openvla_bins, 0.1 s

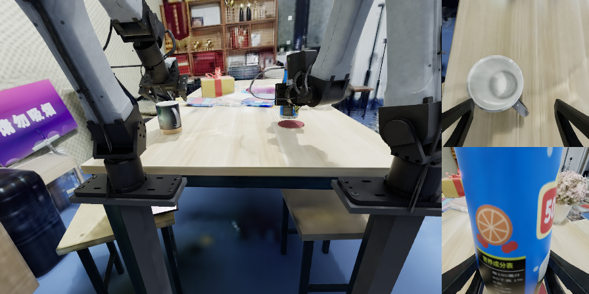R 235 -179 682, 19 -26 95, 98 2 -19, 62. L -165 -159 654, 11 50 86, 99 -2 -11, 97. Camera 231, -6 -91 -40

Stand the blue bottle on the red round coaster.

128 128 128 129 128 128 56 127 129 128 128 126 128 252
